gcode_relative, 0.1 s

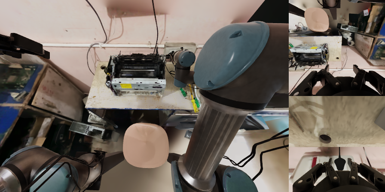R 745 -200 75, 76 0 -65, 0 100 0, 62. L 378 365 413, 46 1 -89, 0 100 1, 88. Camera 122 1 651, 43 2 -90, 2 -100 -1

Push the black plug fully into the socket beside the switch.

T1 G91 G1 X0.9 Y0.0 Z-0.4 A0.0 B0.0 C0.0 S61.7
